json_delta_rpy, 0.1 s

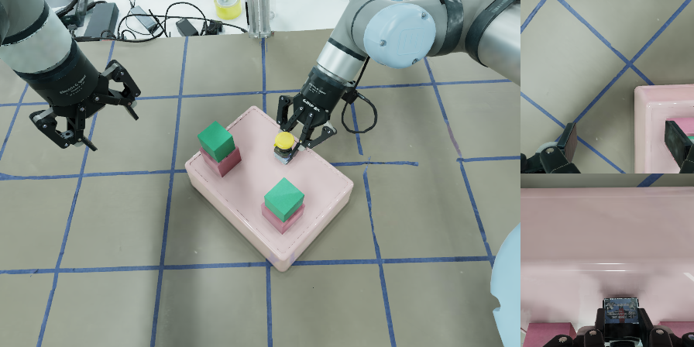R 534 -54 132, -47 48 -74, -71 -71 0, 33. L 502 247 272, 0 0 -100, 69 -72 0, 80. Camera 223 -15 692, 41 3 -91, -2 -100 -5

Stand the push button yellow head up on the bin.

{"right": {"position": {"x": 0.0, "y": -0.1, "z": -0.3}, "grip": 0.08}, "left": {"grip": 0.92}}
